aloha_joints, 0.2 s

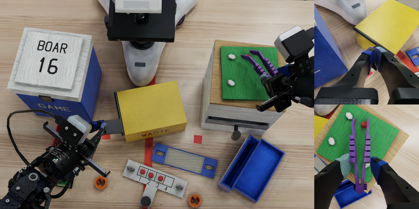R joints 20 55 -10 95 62 20 -58, 353 -224 240, 52 33 -79, 53 -85 -1, 27. L joints 5 -39 32 90 -25 -5 -4, 283 99 113, 74 -53 -42, -58 -81 0, 0. Camera 58 -25 903, 33 1 -94, 4 -100 0
[0.079, -0.681, 0.553, 1.568, -0.442, -0.089, -0.078, 0.00, 0.343, 0.959, -0.169, 1.659, 1.083, 0.346, -1.014, 0.27]

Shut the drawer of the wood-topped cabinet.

[0.079, -0.681, 0.553, 1.568, -0.442, -0.089, -0.078, 0.00, 0.345, 0.962, -0.172, 1.652, 1.080, 0.349, -1.019, 0.24]
